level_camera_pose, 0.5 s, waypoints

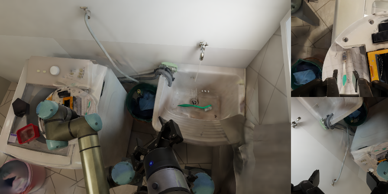R -59 497 91, -26 64 72, -76 32 -56, 88. L -506 901 229, -9 99 10, -99 -10 7, 30. Camera 1413, -13 92 36, 99 14 0
R485624273474564572424532444088 L373725307491599510401490507030

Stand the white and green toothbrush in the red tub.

L373730308491599510401491506016
